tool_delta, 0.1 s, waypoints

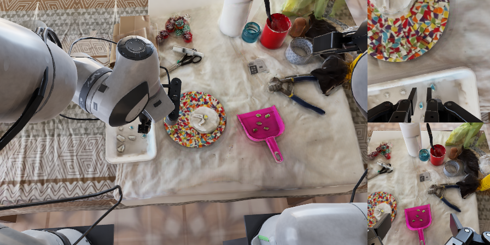R 320 463 373, -5 87 48, 100 1 7, 88. L -91 789 351, -3 100 -1, -7 -1 -100, 19. Camera 863, 2 91 41, 100 -2 0

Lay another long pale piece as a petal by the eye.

L452527522500502497501
